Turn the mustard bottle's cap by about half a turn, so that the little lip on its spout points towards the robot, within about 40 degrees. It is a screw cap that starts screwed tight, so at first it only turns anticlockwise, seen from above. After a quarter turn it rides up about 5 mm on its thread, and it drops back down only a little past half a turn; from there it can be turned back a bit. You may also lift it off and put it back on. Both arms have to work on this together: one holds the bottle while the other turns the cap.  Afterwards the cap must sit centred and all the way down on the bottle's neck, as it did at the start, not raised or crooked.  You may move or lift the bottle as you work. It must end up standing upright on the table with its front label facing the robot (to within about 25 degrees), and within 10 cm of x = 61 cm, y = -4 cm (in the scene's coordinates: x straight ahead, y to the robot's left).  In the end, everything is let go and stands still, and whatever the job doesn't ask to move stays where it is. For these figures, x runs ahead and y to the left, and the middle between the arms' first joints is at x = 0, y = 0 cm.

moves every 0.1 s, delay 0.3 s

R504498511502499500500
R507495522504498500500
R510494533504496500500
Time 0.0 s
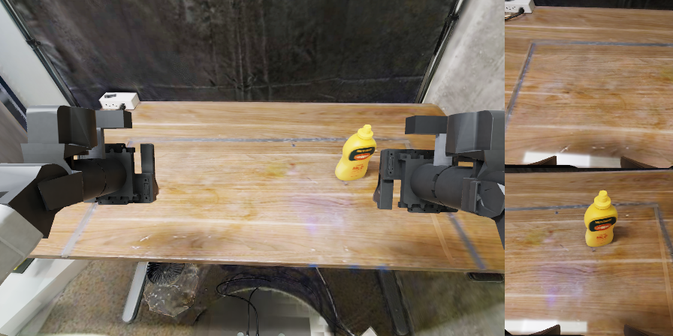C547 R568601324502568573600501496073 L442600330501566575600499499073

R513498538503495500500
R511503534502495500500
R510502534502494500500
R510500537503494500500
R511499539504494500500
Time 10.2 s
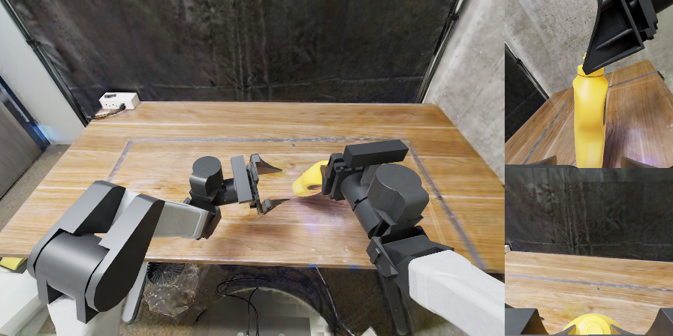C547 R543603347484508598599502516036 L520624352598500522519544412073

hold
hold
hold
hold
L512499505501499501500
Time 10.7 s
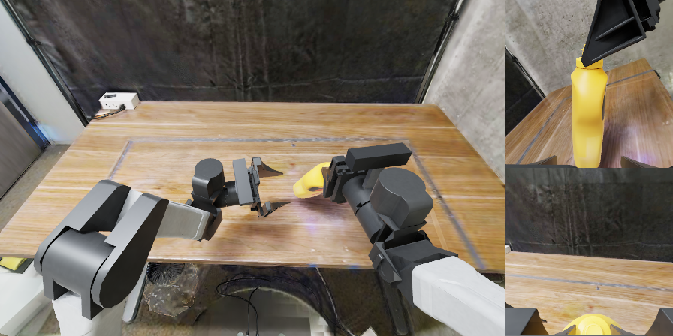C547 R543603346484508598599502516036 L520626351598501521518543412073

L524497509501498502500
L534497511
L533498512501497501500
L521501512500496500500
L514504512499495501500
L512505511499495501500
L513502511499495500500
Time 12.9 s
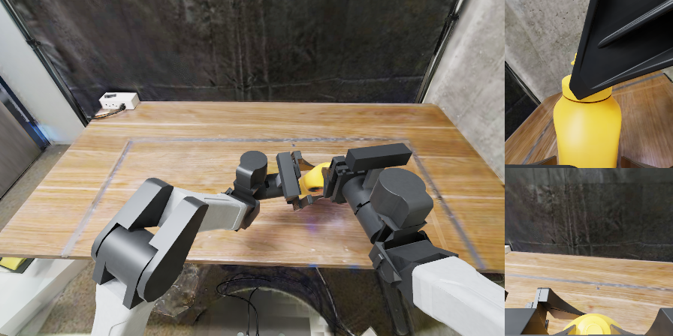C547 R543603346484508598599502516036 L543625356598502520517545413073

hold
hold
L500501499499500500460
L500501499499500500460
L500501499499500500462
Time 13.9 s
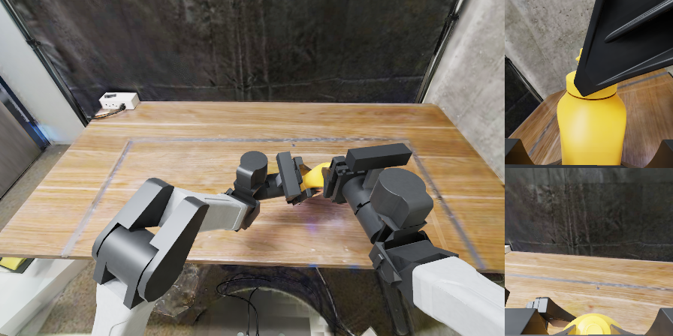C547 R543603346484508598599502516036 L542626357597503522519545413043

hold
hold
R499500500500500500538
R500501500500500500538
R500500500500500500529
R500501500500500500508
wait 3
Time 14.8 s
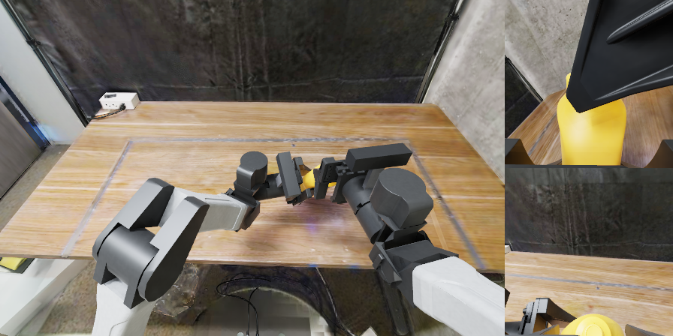C547 R543603346484508598599502516075 L542626357598503522518545412043

R502497490496504506500
R505493479491508512500
R505487477489512518500
R504478482490515522500
R502473492491517525500
R502466498492519527500
R501464502492520528500
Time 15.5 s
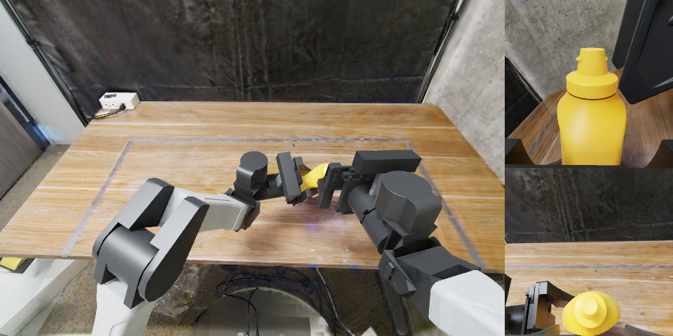C547 R545606337491524597599513506074 L543626356598503522518545412043

R500465504492521528500
R498467506492521529500
R497473508490521529500
R496478510488521529500
R496479512487522530500
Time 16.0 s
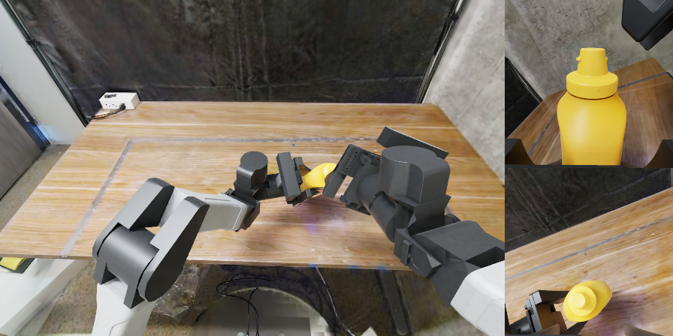C547 R546601334503541591591536481074 L543626356598503522518545412043

R497480514487524532500
R496481515486525533500
R494484516486525534500
R491486518485525535500
R491490519485525535500
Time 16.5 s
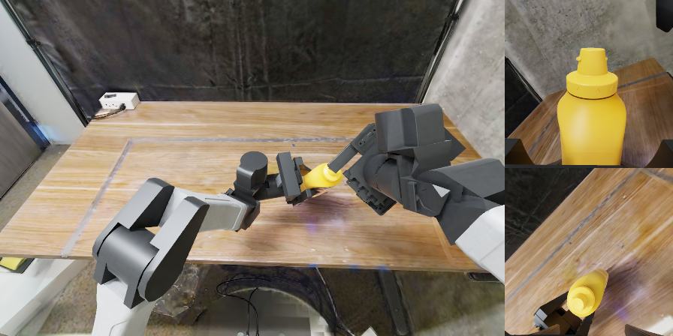C547 R546597333510567574564552444074 L543626356598503522518545412043

R489492520484525536500
R489495519483524535500
R488495520483524535500
R489494517490517526500
R490493514496511517500
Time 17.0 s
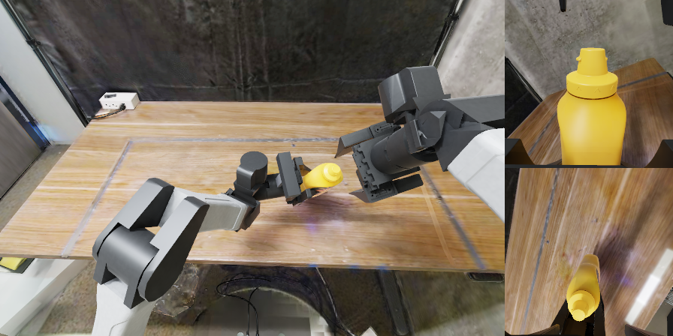C547 R546597336501586551521549416074 L543626356598503522518545412043

R493491509499506510500
R496492508500504506500
R498494507500503504500
R499496507500502503500
R500497506
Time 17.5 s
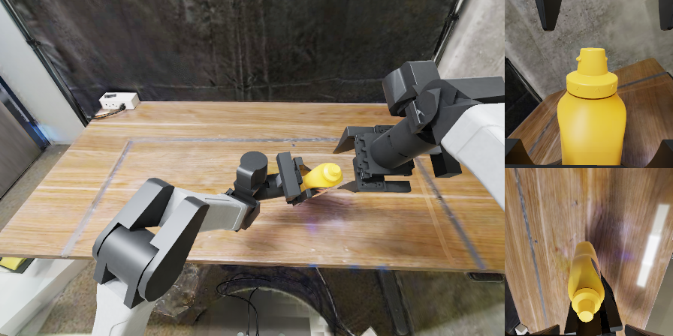C547 R543596339490589544500544410074 L543626356598503522518545412043

R501498504
hold
hold
hold
hold
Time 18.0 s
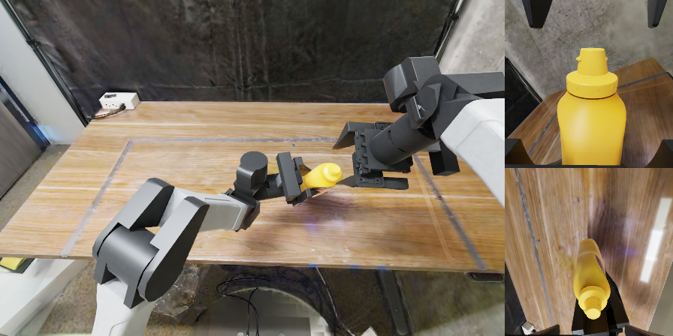C547 R543595341489589544497544410074 L543626356598503522518545412043

hold
R502508503500500499492
R504514505500500499492
R504516505
R503523502497500499500
R501525501496499499500
R500525501496499499500
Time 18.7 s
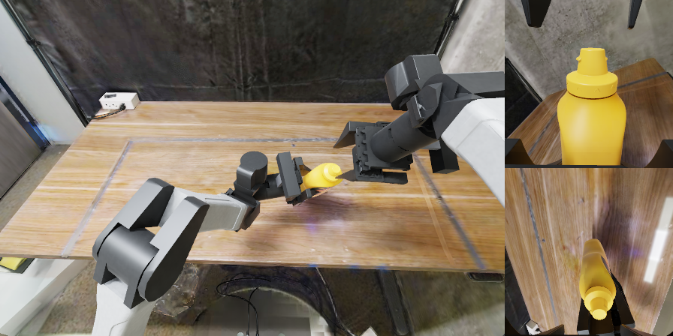C547 R544595343489588547496547412065 L543626356598503522518545412043

R500524500496499499500
R500520498497499499500
R500519498497499499500
R500520499497499499500
R499521499497499499500
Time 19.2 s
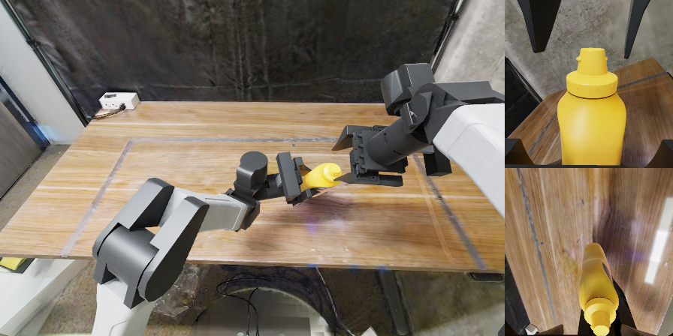C547 R544599345489588546495546411065 L543626356598503522518545412043

R499521498496499499500
R499518496496499499500
R500515496497499499500
R500514496497499499500
R499514496497499499500
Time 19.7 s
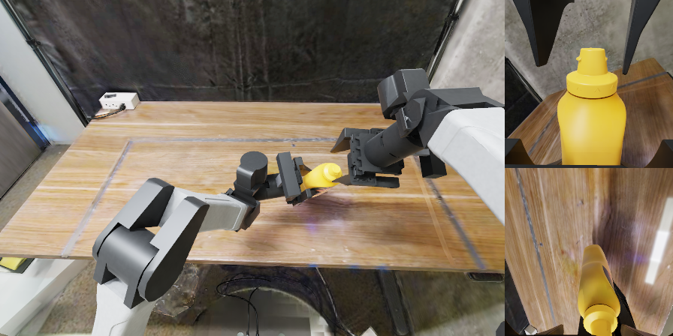C547 R544602346489588546496546411065 L543626356598503522518545412043

R499513496497499499500
R500510496
R499506498
R499503499
hold
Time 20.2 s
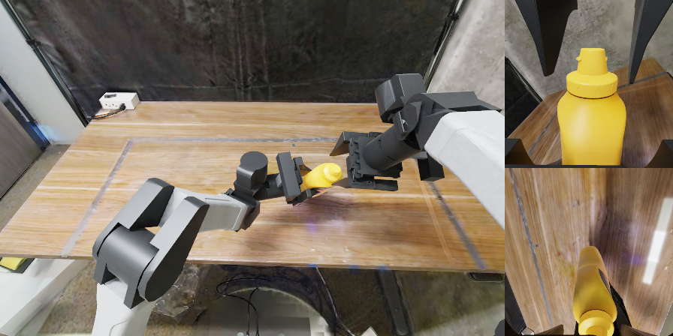C547 R544604345489589544496544410065 L543626356598503522518545412043

hold
hold
R501501500500500499460
R501500500500500499460
R501500500500500499472
R501500499500500500487
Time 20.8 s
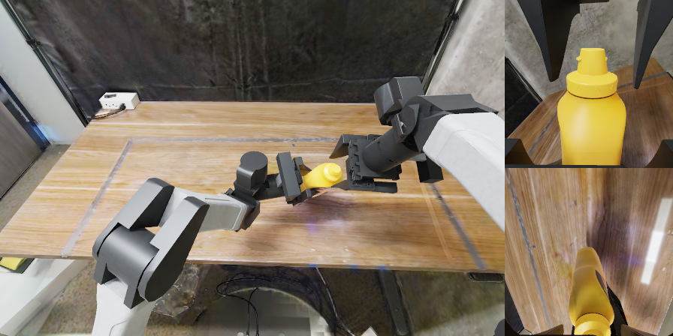C547 R544605345489589543496543410059 L543626356598503522518545412043

R500500499500500500488
R500500499500500500488
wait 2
R500500499500495498490
R500500499501491495490
R500500499502482491490
R500500500503476488490
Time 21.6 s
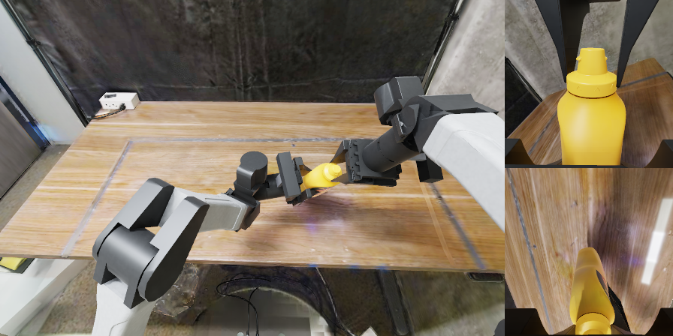C547 R544605345489589544497544410037 L543626356598503522518545412043

R500499501504468484490
R500499501505462481490
R501499501506458478490
R500499501506455477490
R501499500506454476490
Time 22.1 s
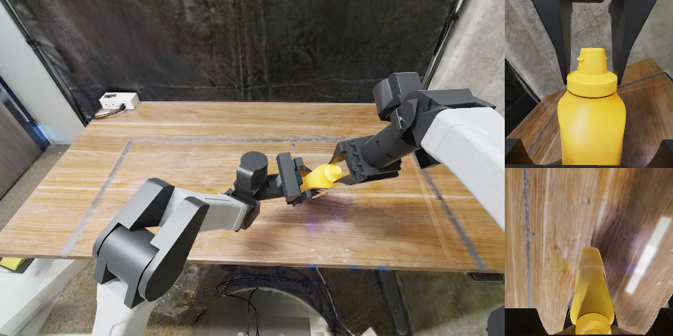C547 R544605345489589544528545415037 L543626356598503520517545412043

R501499500507454476490
R501498500507454476490
R502497499506454476490
R502496499506454476490
R501496500507454476490
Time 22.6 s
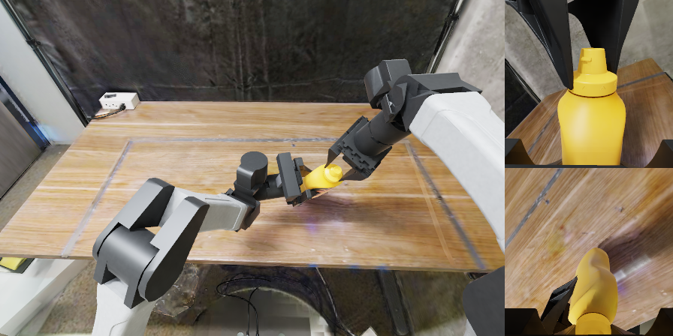C547 R544605345488589544578536448037 L543626356598503520517545412043

R501496500507454476490 L499500502
R501496501507454476490 L499500502
R501496501506454477490 L498500502
R501496501506454477490 L498500502
R501498502506454476490 L499500501
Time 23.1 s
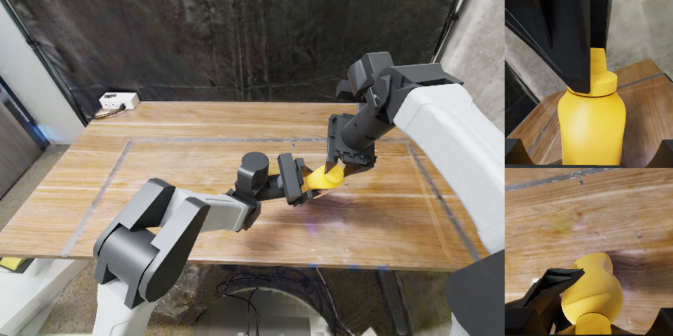C547 R544605344489589544599511502037 L543626355598503520517545412043

R502499502505454476490
R502499501505454476490
R502499500505455476490
R502499499506455476490 L501499498
R502499500506455476490 L500499498
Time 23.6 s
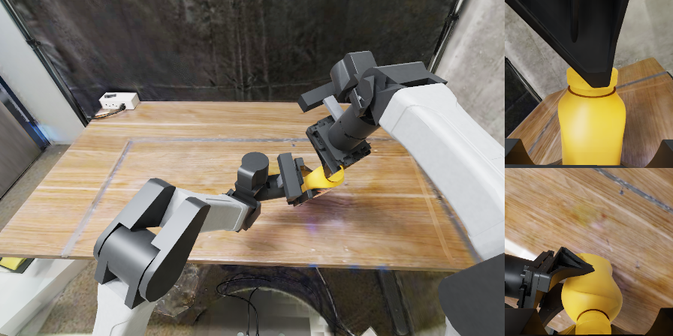C547 R544604345488589543582484556037 L543626356597503522519545413043

R502500500506455476490 L500499498
R502501501505455476490
R502502502505455476490 L501499498
R502503503505455476490 L501499498
R502504503505459478490 L501499498
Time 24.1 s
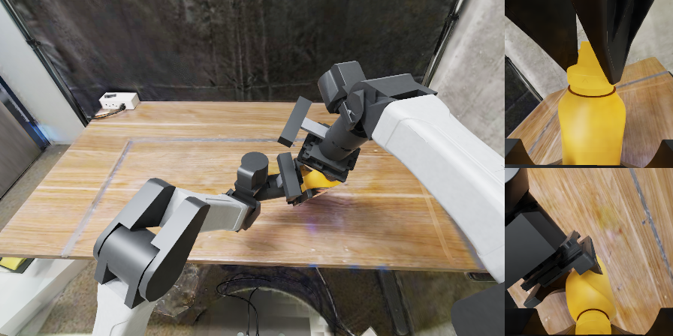C547 R544604345489589544532462586037 L543626357597503522519545413043

R502505503504463479490 L502499497
R502505503503470483490 L502498497
R502503502503476486490 L502499497
R501500501502485491490 L502497498
R500500501501492495490 L502497498
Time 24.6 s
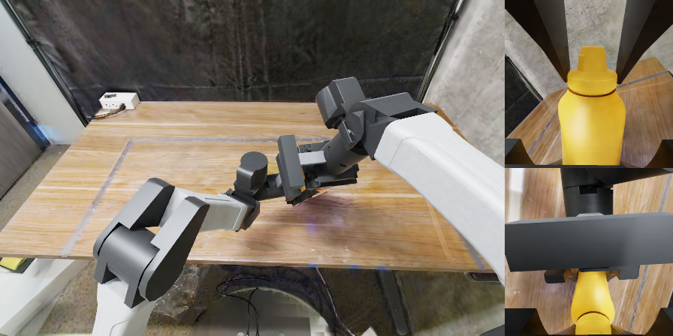C547 R544606345489590543477456587037 L542627357597503522519544412043

R501500501501496497490 L501497499
L500498499
R502500500500503500490 L500498499
R502500500499507503490 L501498499
R502499500498515507490 L501498499
